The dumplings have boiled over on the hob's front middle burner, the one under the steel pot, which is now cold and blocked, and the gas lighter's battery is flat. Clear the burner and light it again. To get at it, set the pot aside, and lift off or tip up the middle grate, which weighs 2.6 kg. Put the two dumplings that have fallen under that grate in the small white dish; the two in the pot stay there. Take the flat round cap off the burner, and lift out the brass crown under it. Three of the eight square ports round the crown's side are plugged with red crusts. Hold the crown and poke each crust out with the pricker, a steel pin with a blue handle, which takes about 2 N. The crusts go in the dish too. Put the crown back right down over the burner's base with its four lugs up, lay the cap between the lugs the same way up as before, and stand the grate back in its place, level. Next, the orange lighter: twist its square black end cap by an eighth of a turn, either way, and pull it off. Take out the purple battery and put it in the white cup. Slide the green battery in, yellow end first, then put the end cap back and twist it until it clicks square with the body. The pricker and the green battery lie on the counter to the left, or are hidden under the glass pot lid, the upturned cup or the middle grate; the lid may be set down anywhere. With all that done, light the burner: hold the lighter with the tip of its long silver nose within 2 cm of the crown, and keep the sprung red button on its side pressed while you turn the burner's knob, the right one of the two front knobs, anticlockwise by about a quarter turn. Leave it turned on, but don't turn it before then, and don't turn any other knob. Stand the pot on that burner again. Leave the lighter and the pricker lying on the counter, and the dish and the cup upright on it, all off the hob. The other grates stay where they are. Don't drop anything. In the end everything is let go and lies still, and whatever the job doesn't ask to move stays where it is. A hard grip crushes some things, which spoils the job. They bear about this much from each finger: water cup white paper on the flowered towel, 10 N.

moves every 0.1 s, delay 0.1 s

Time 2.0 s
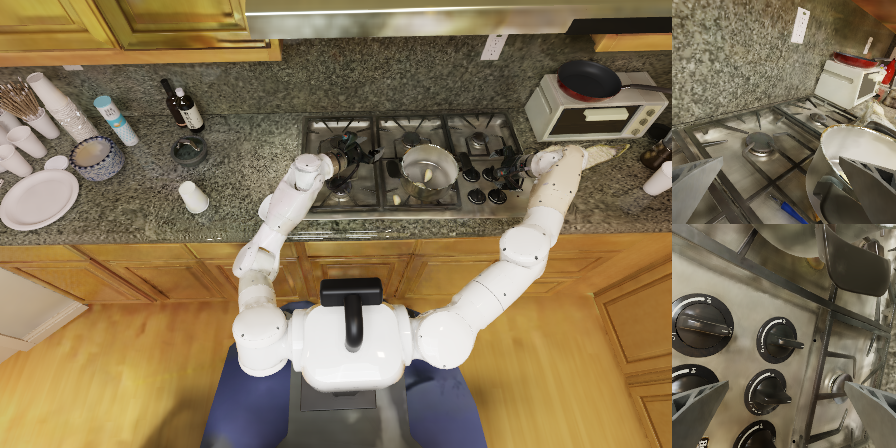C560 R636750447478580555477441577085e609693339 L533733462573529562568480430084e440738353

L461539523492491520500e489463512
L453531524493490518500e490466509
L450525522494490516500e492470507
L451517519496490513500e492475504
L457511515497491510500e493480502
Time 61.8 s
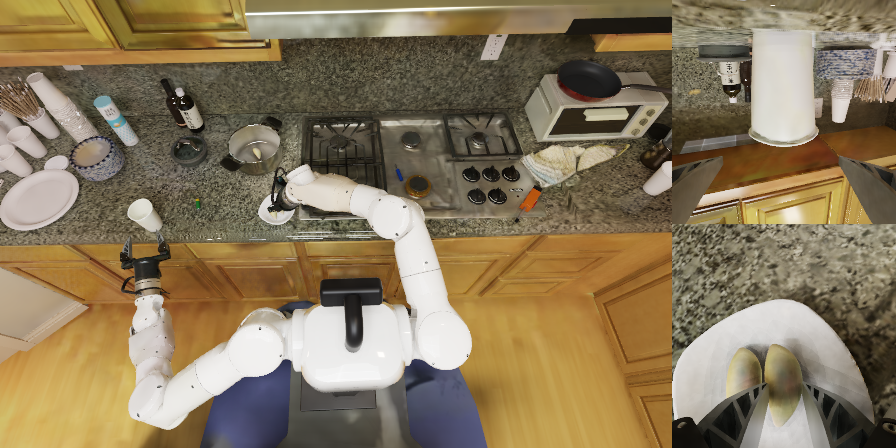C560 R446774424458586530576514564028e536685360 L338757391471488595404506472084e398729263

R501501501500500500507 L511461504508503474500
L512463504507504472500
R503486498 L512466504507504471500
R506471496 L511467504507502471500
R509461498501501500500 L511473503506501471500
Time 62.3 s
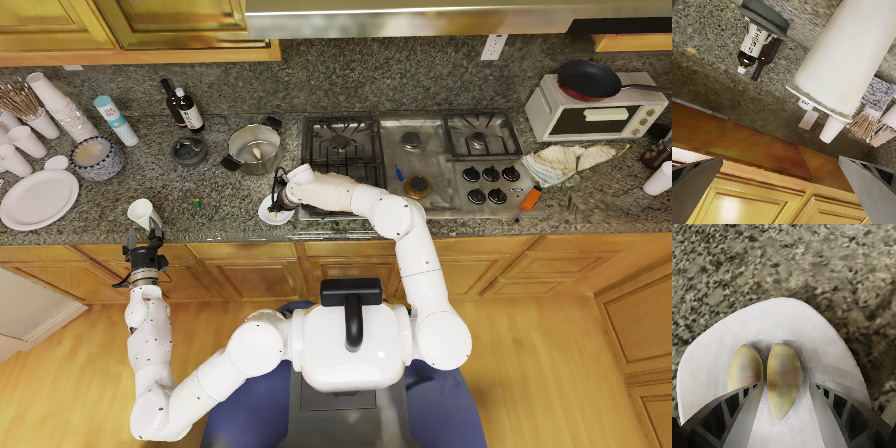C560 R447770423459586530576514563035e539682359 L343741393470492595419556480084e402728256

R513462500 L511475503505502471500
R526460506502504500500e527478496 L510478504505501470500
R539456514503508500500e534477494 L510477504505500470500
R552459521503510500500 L512481504504499470462
R557462523503511500500 L511483504504498471462
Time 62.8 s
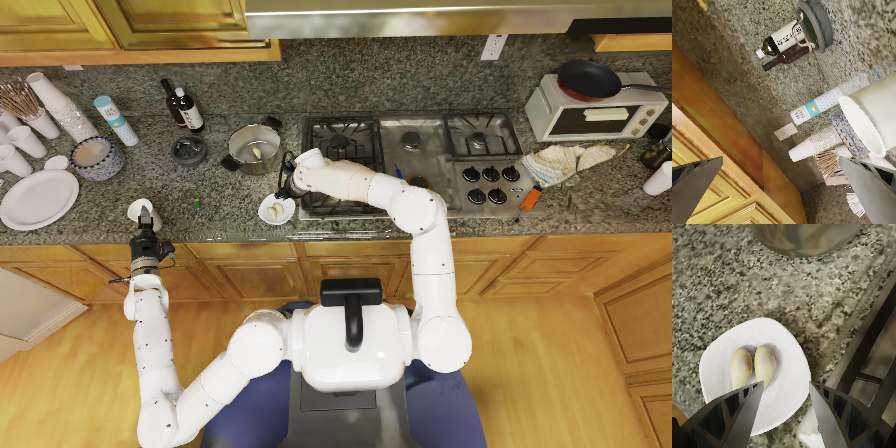C560 R458753426462585535581512558035e548672357 L347733395469500595457589485078e405731253

R562470524503511500500 L512485505504498471475
R564475524503511500500 L511487505504498470493
R566483524502510500500 L511489504504496470500
R565486524502510501500 L511491504504495471500
R566494524502509501500 L513493505504495471500
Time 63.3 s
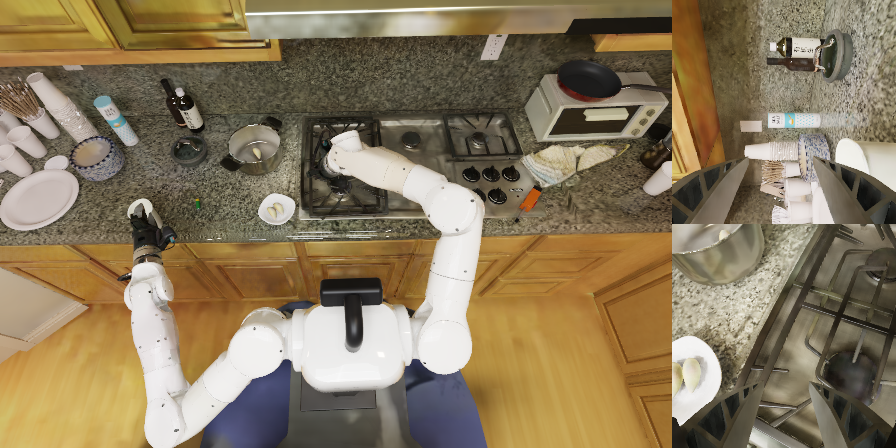C560 R488741438470584545590509543035e566665352 L352728396466512593511599491047e406736256

R566498524503509500500 L512494505503495471500
R566505523502508500500 L513496506503494471500
R564509522502507501500 L512496506503493471500
R564517521501506501500 L514500506502492472500
R563522522501506501500 L513501507502491472500
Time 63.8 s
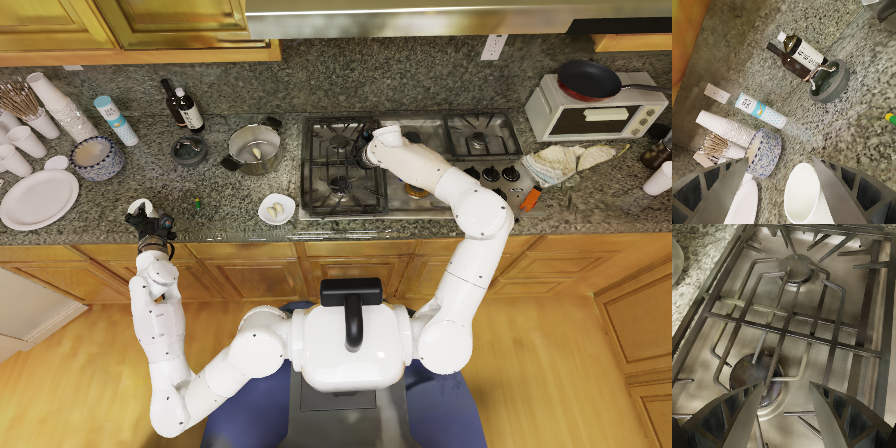C560 R523744451477582553595507530035e581669350 L357729398463529589565576502047e404741264

R561528521500505501500 L515504508502490472500
R559532520500505500500 L514506507502489473500
R557538518500504500500 L514508507502489473500
R552541517 L513510507502488473500
R544541513 L510519504499485473500
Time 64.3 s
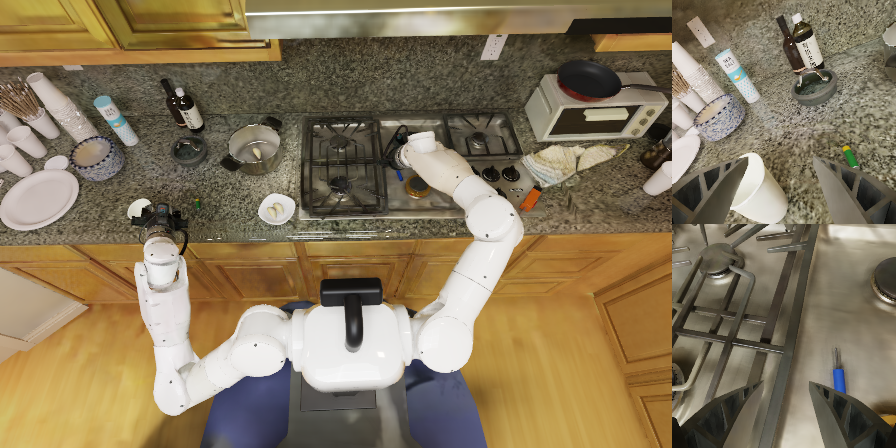C560 R550761462480581555597507525035e589678351 L364731401465541584590538519047e401742273

R535538511 L509529502498481469500e480466505
R517522506 L510536501497479468500e484478513
R506508501 L511542500496479467500e487483516
R497498500 L509535498495485476500e491489513
R498498500 L505523496495491487500e495493508
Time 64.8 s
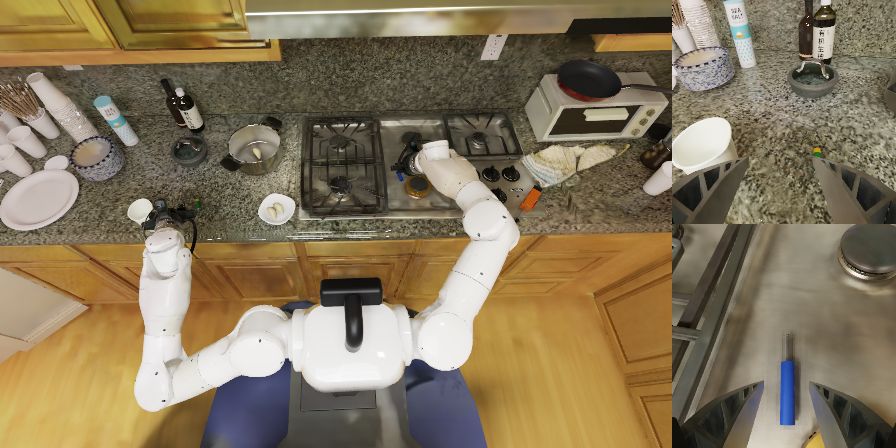C560 R560771464481582554597507524035e590685353 L367740403464553577592505539047e395733274

R498499500 L501507499498498497500
R498499500
R498499500
hold
hold
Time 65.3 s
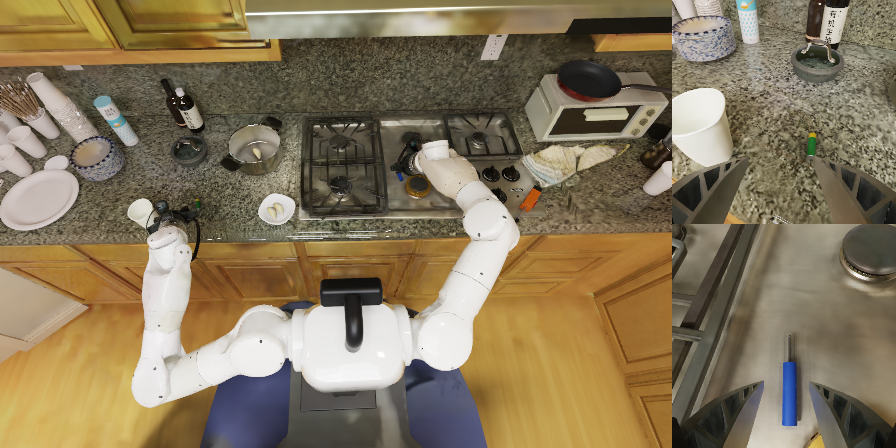C560 R559770464481582555597507524035e590685353 L368743402465557574590500543047e394732276

hold
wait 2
R500508503500501500490
R499516506500502500490
R499521505499502499494
R498519505
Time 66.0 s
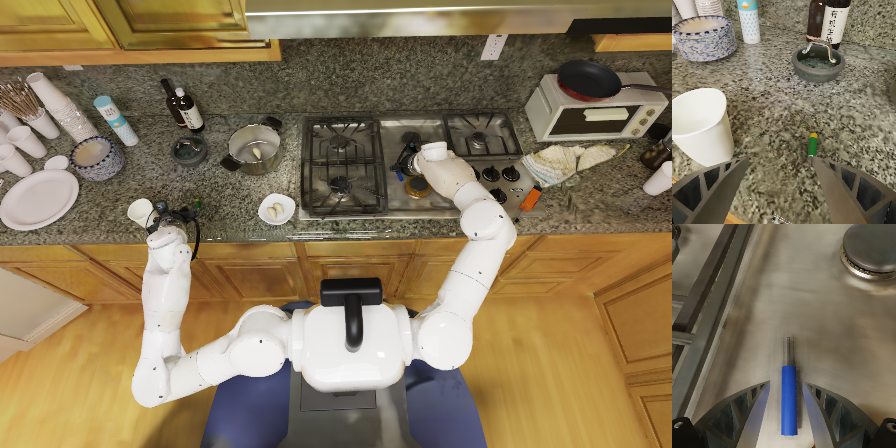C560 R559775466481582555597507522026e589687354 L367743402465557574590500543047e394732276

R498515506
R498513504
R499511502
R500509501
R500505500
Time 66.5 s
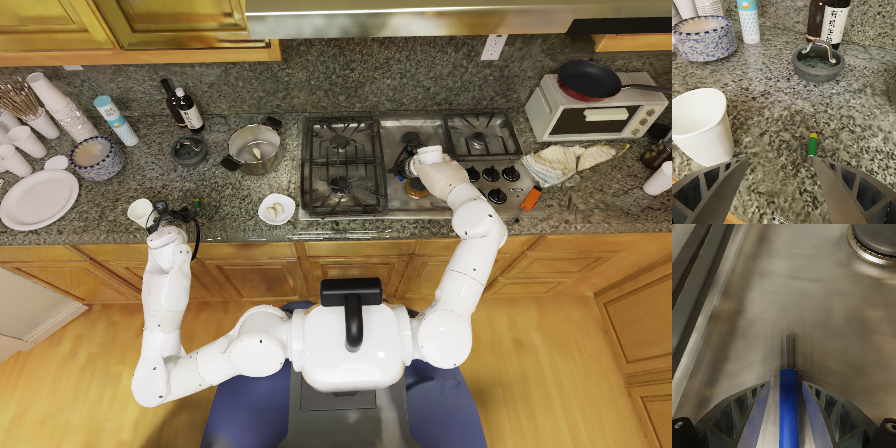C560 R558780468482582555597507522026e586691356 L367743402465557574590500543047e394732276

R500502500
R501501500500500500474
R501501500500500500474
R501501500500500500487
R501502500500500500488
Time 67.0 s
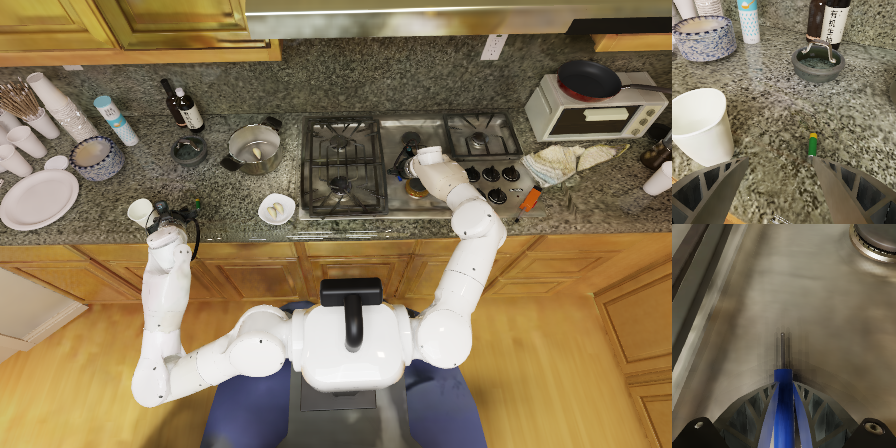C560 R558780468482582555597507522012e586691356 L367743402465557574590500543047e394732276

R501501500500500500488
R501501499500500500488
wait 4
R500488499
R499474499
R487461499
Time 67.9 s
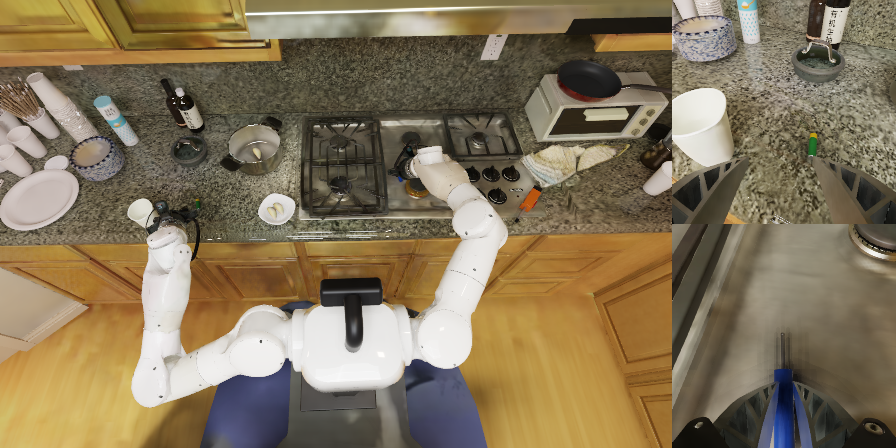C560 R558777467482582554597507522012e586689355 L367743402465557574590500543047e394732276

R476458496501499502490
R458458489501498504490
R451458485501498504490
R441462482501497505490
R440466482501497505490
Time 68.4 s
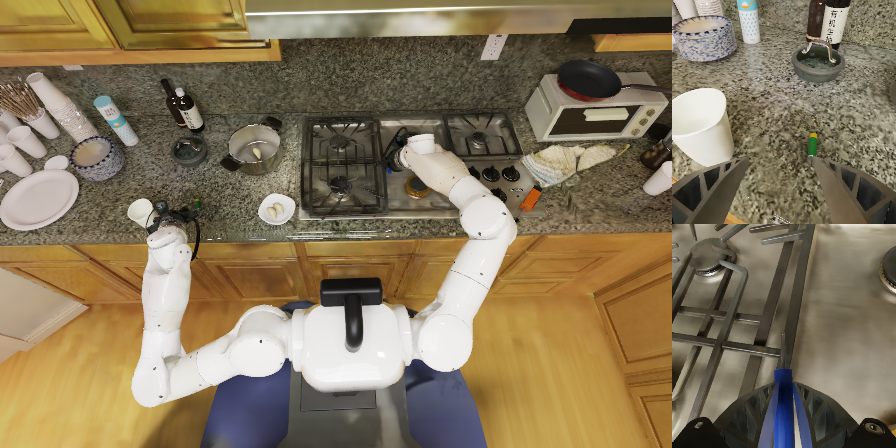C560 R543760462478581554597511523012e587680353 L367743402465557574590500543047e394732276

R437471480501497504490
R436473480501497504490
R434478478501496504490
R434482478501496504490
R432487477501496504490
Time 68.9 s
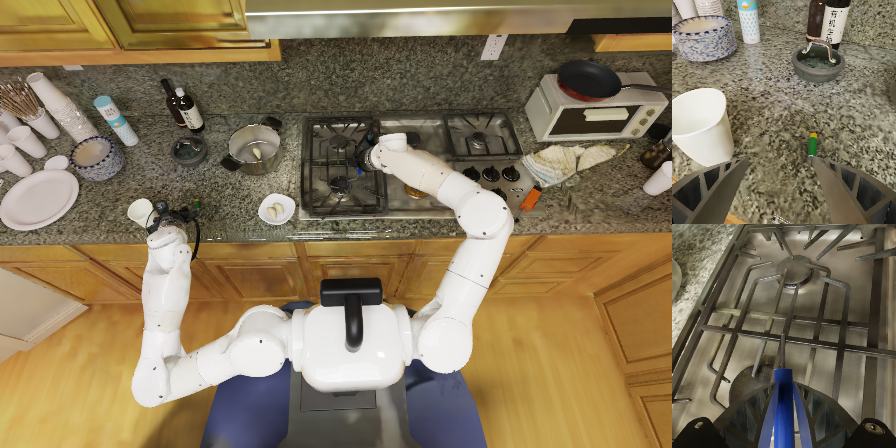C560 R513748451470579554595518527012e582672352 L367743402465557574590500543047e394732276

R432489477501497505490
R431493476500496504490
R432496476500496504490
R431501476500496504490e473509512
R431506474500497504490e472515514
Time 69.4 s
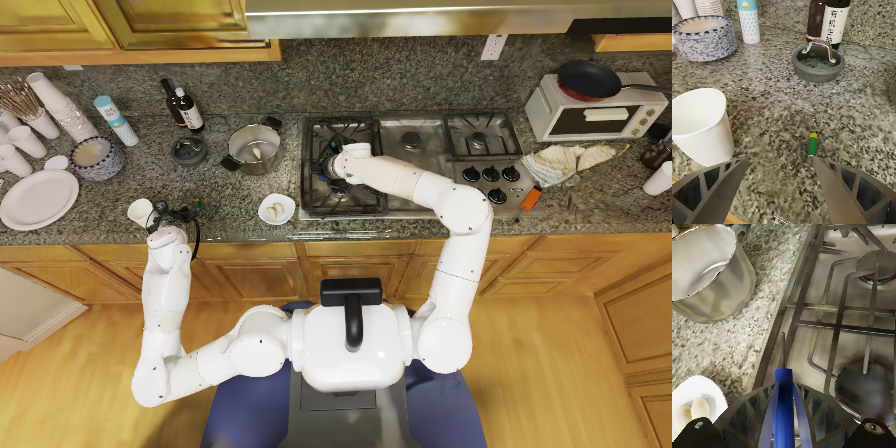C560 R478744439460575553591526532012e568671355 L367743402465557574590500543047e394732276

R432511475500497504490
R433513475500496504490
R433516475500496504490
R433518474499497504490e461525510
R433523474499497504490e460531509
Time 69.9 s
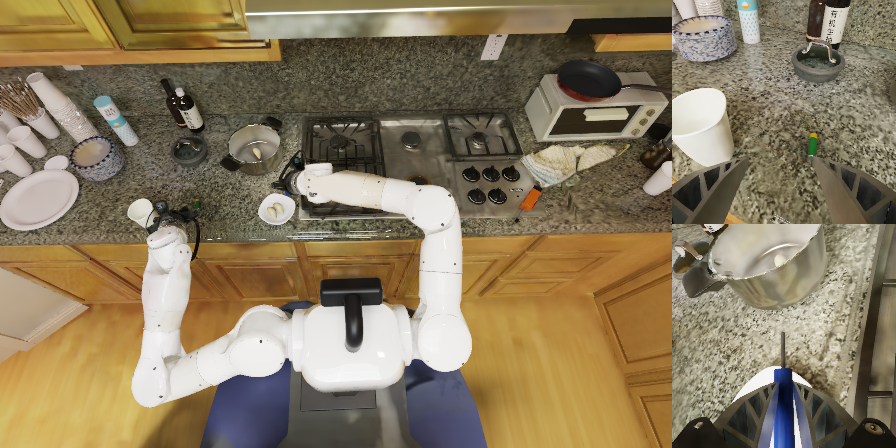C560 R450749429454572552588532535012e554678359 L367743402465557574590500543047e394732276

R434527474499497505490
R437532474499497504490
R437532474500496504490
R445536476500497504490
R451537478500497503490e462537492
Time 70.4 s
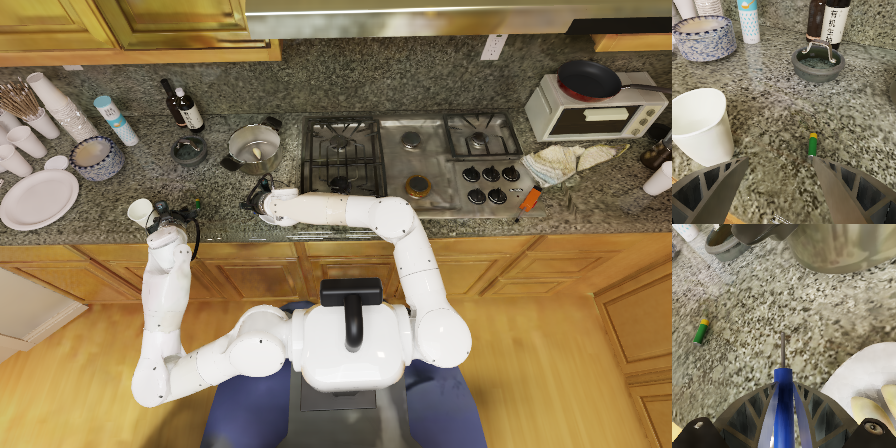C560 R419764418446568550584539538012e533693360 L367743402465557574590500543047e394732276

R468533484e475533493
R481529489
R492514496
R496503498
R497498499
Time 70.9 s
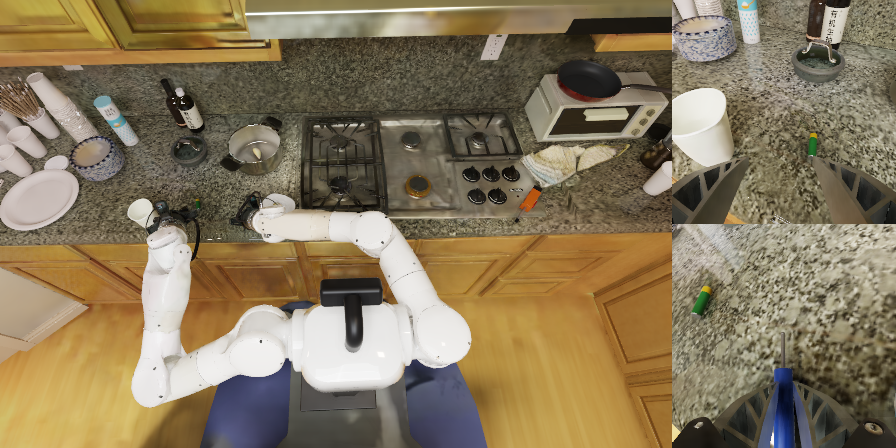C560 R411776414445568549583539539012e524703358 L367743402465557574590500543047e394732276

R497498499
R497498499
R498498499
R498498500
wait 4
R500502500
R500504500
R501505500
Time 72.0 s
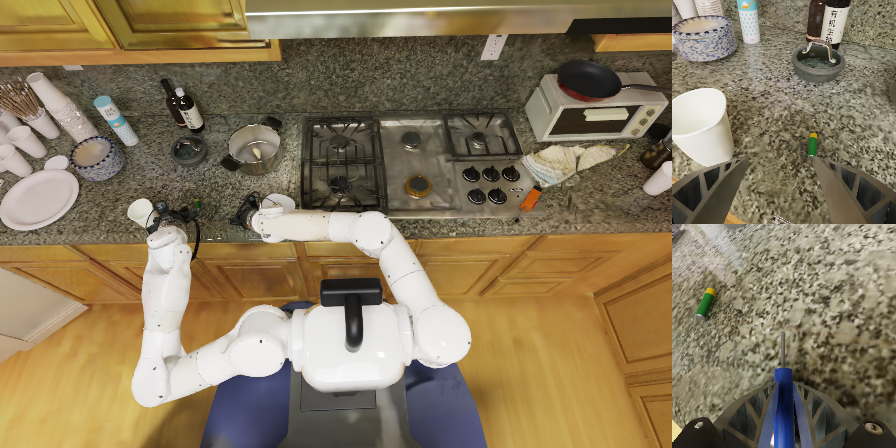C560 R410775414444567549583540540012e524703358 L367743402465557574590500543047e394732276

R501506500
R501506500e502510501
R501506500e503511501
R502508501
R503508502
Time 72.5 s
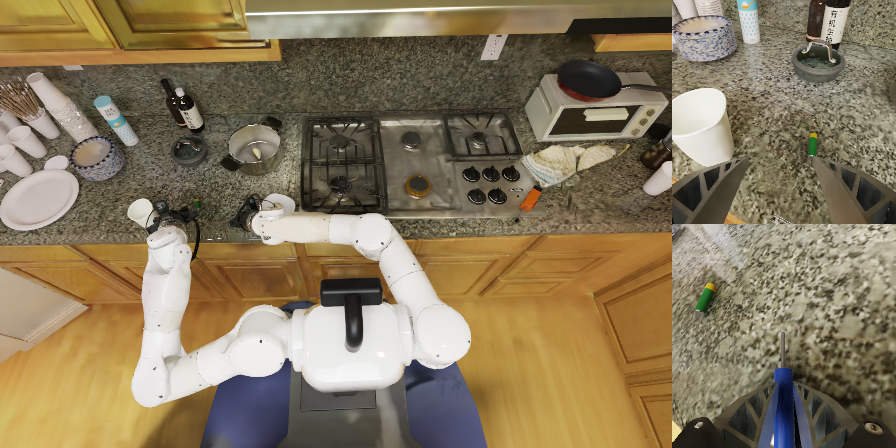C560 R409777414443567549582540540012e524706358 L367743402465557574590500543047e394732276

R500500500500500500490
R500500500
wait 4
R500501500500500500514
R500500500500500500511
R500500500500500500509
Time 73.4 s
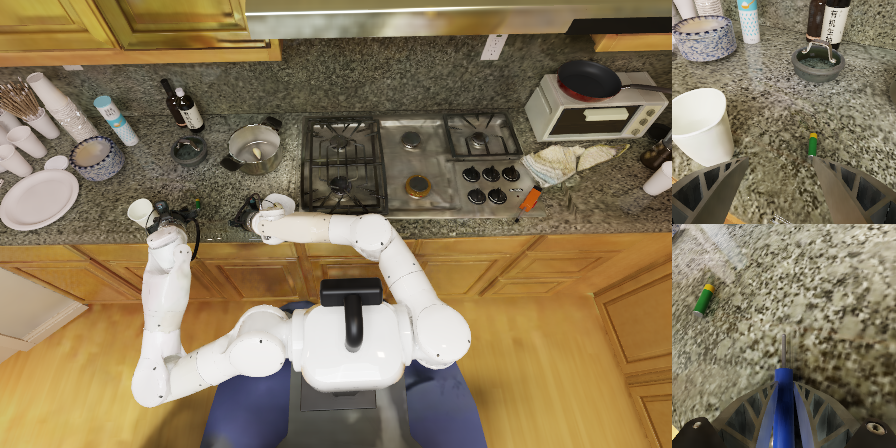C560 R409777414443566549582541540018e524707358 L367743402465557574590500543047e394732276

hold
hold
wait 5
R504487497
R508473494
R513464496500500500540 Le496487495
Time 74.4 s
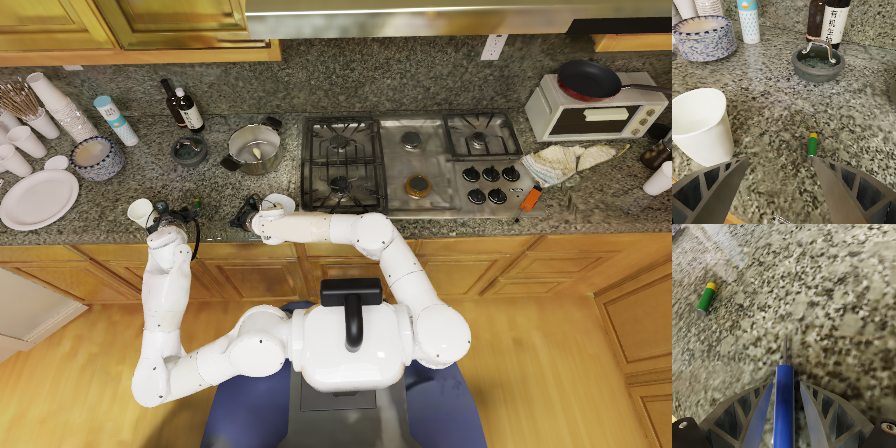C560 R410773412443567548582541540023e528704359 L367743402465557574590500543047e394731276

R518465499501501500540 Le495483494
R534466506501501500540
R549467512500501500529
R563471521500502499517e560485509
R568474522500502499506e563488505 Le496484495
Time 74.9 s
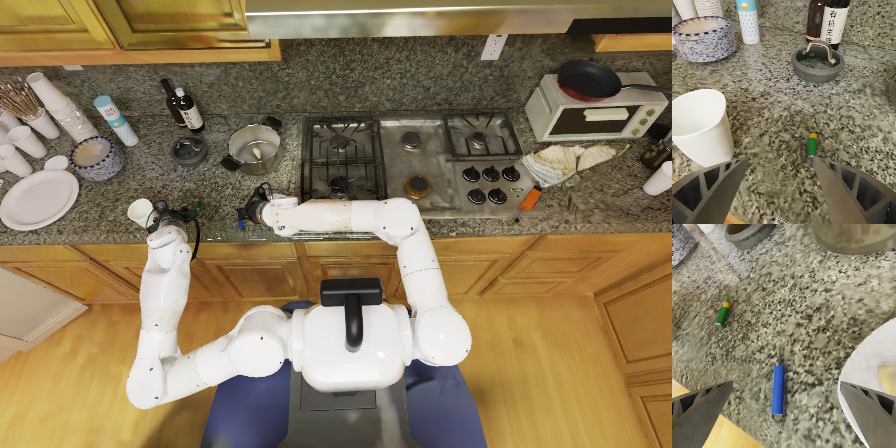C560 R427757413444567548582540541084e544694362 L367744402464557574590500543047e393728275

R570479521500502498500 Le496482494
R572481522
R571483522500502498500
R572486521500502497500
R572488521500502497500
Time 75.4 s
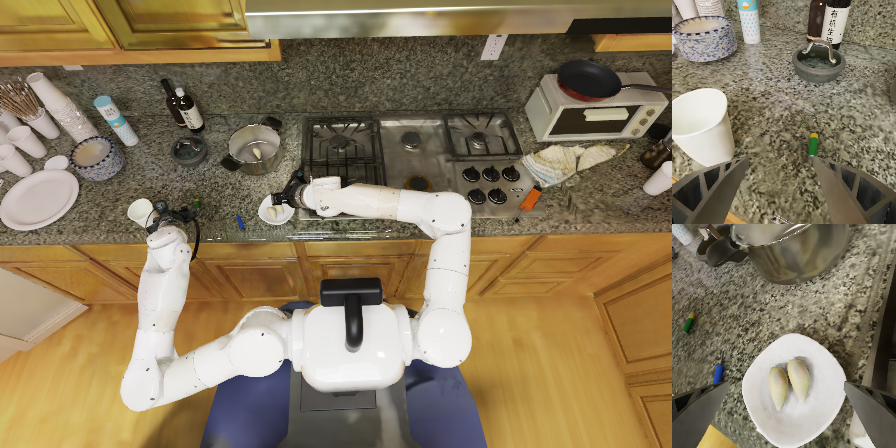C560 R456751420447570547584537540084e569689361 L367744402464557574590500543047e392725273

R572491520500502497500 Le497487497
R572493521500502496500 Le497487497
R572495519500502496500
R571497519501502496500
R571500518500502495500
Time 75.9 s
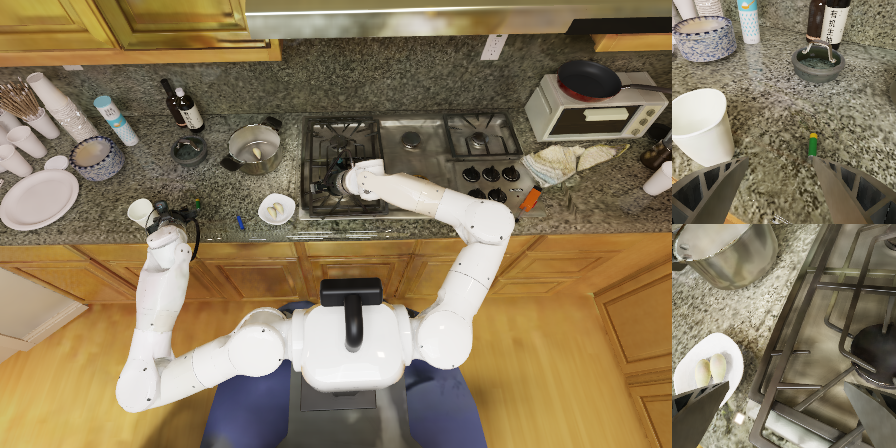C560 R489748429452574547586530540084e590687353 L367743402464557574590500543047e392722272

R571503518500502494500
R571503519500503494500
R571507518500503494500
R570508518500503494500e516497484
R569512517499502494500e513496486 Le499493499
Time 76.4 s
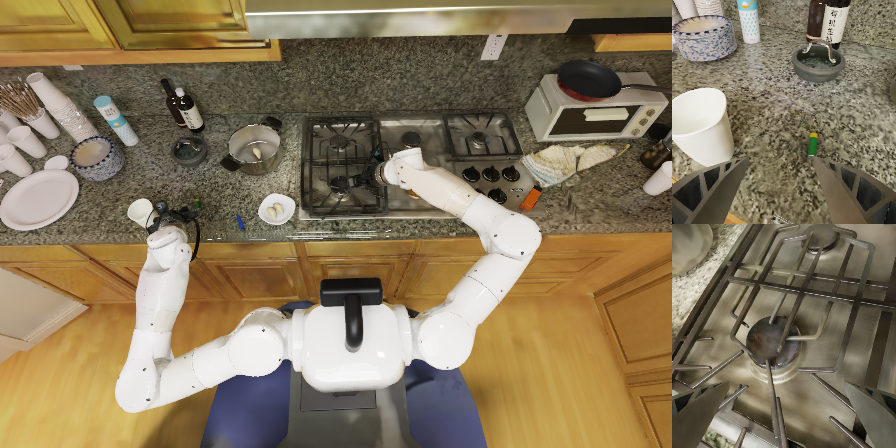C560 R523752437462579547590520539084e602688345 L367744402464557574590500543047e392721272

R568511518500502493500 Le499493499
R567514517500502493500
R566520515499502493500
R565526514499502492500e501498498
R563528513499502492500e498496501
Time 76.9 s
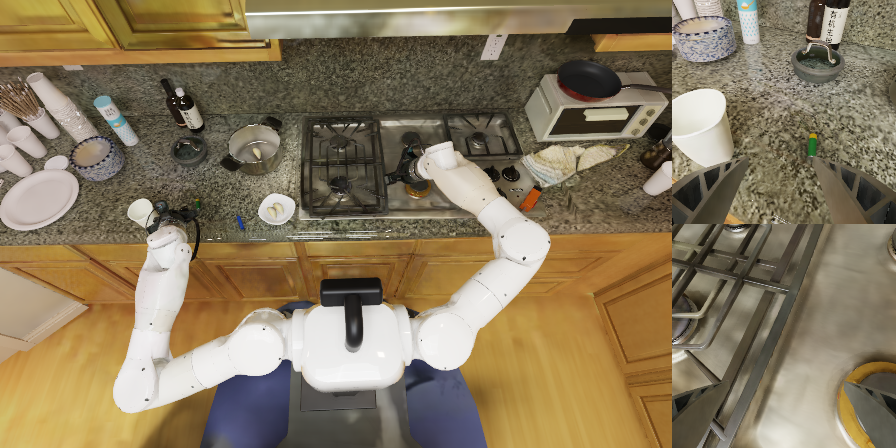C560 R555761445473584547592509538084e606688341 L367743402465557574590500543047e391720272

R551522513500501493500
R540519512501501495500
R521514505500500497500
R507506501e497498503
R498499501
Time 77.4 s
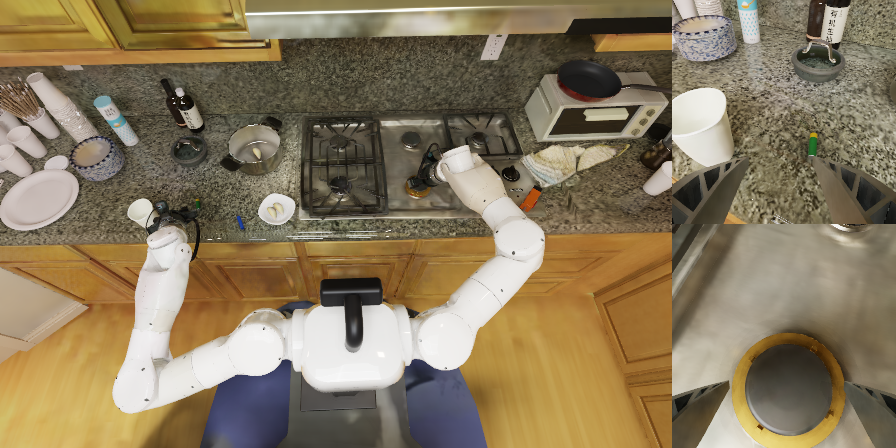C560 R575771450482587546593500537084e605689342 L367744402465557574590500543047e391720272

R499498501
R499497502
R499499501
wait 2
R500502500
R501505500
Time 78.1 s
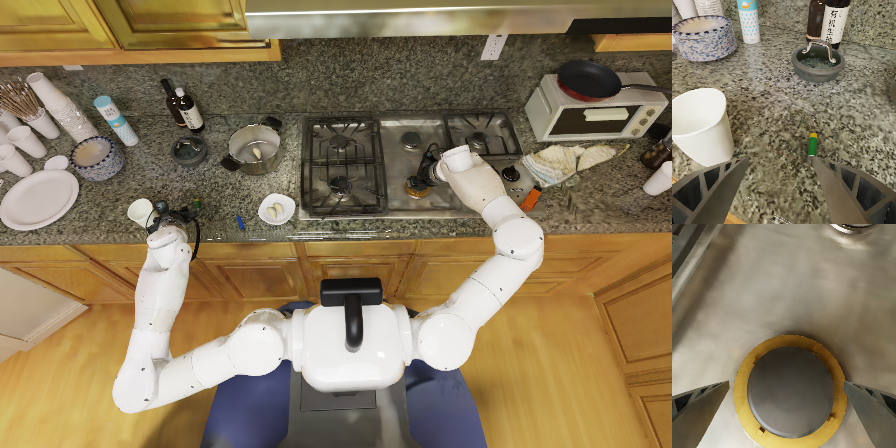C560 R575771450481586547593500537084e605688342 L367744402465557574590500543047e391720272

R502507500
R502508499
R502508499e496496503
R502507499e496495503
R501504500
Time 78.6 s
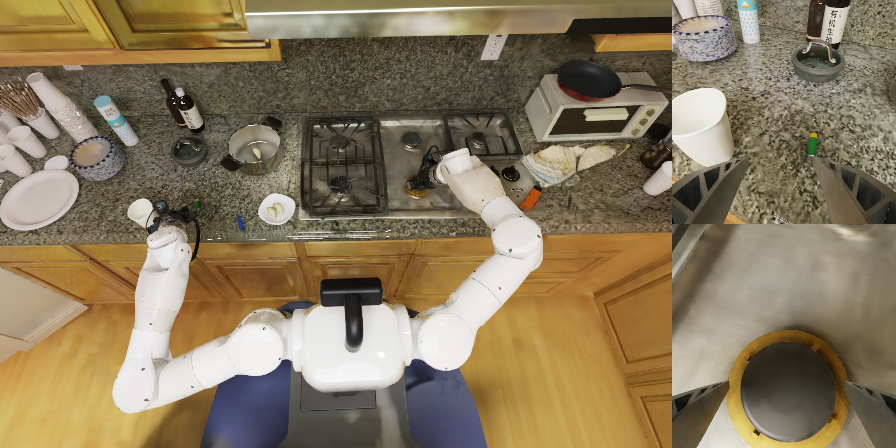C560 R576775449482587546593500537084e604688343 L367743402465557574590500543047e391720272

R500503502
R501507500
R501508499
R501507499
R501507499
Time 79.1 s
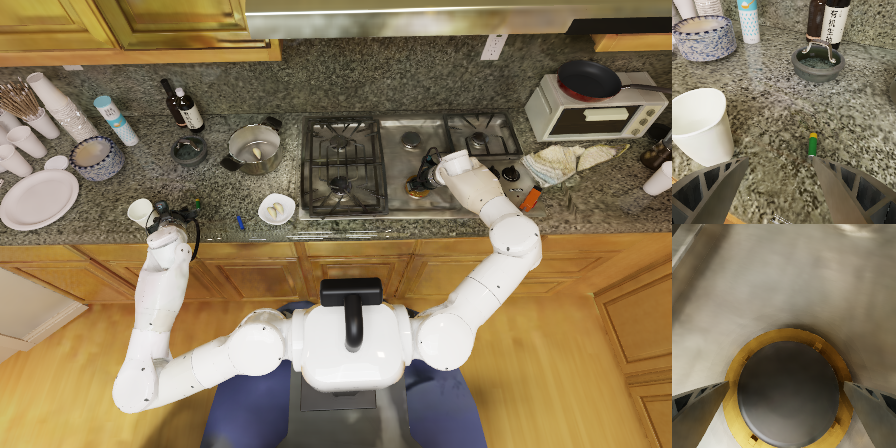C560 R576776450481586547593500537084e604688343 L367743402465557574590500543047e391720272

R501505499e497497503
R500500500
R500500500500500500500
hold
hold
